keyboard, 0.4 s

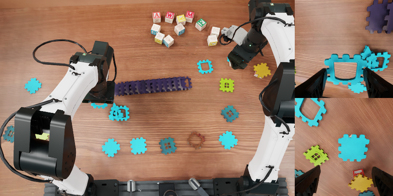R 307 804 406, 0 100 0, 69 1 72, 81. L -187 806 257, -15 99 -5, 99 15 -1, 51. Camera 887, -3 95 31, 100 3 0

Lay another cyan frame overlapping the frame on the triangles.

R> x1 L> d38 f13 s27 q1 j2 x4
